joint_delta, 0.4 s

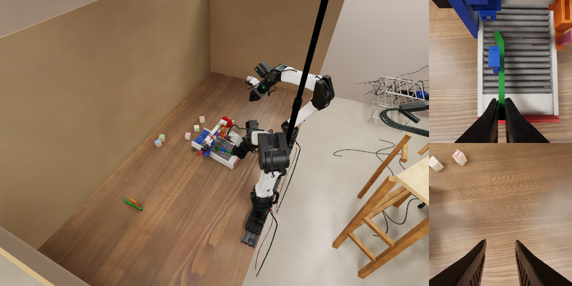R joints -18 63 57 -54 -5 -8, 263 -321 201, 50 -7 -86, -16 -99 -1, 34. L joints -59 84 44 -25 -29 -48, 229 23 92, 60 -8 -79, -9 -100 3, 7. Camera -65 832 1046, 31 -62 -72, -90 -44 0

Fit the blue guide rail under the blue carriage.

L501542425672388543493
